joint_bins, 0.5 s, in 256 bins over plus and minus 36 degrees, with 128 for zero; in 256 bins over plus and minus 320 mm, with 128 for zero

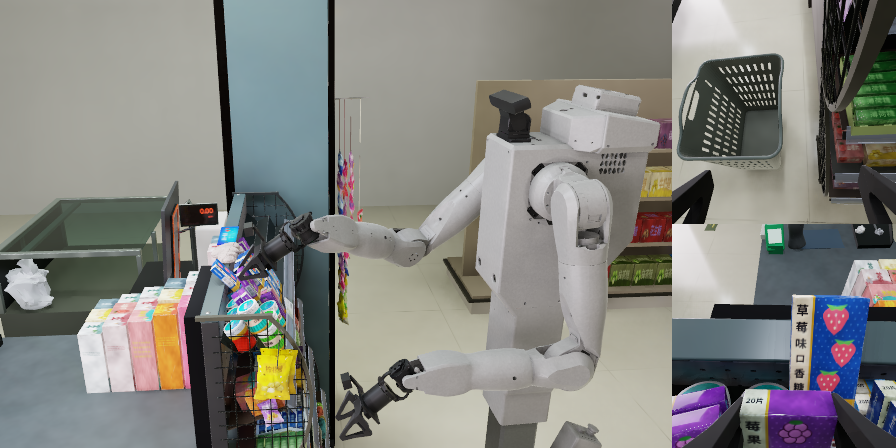R joints -48 1 33 71 -53 -48 -51, 840 41 177, 83 0 -56, -1 -100 -1, 51. L joints -5 8 -1 -96 0 39 1, 600 280 -161, 78 6 -62, -3 -99 -14, 89. Torso joints -64. Base. Camera 768 1517 846, -11 -93 -34, -99 12 0

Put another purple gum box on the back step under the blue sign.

157 96 139 204 125 126 132 114 128 128 128 128 128 128 128 253 128 128 128 128
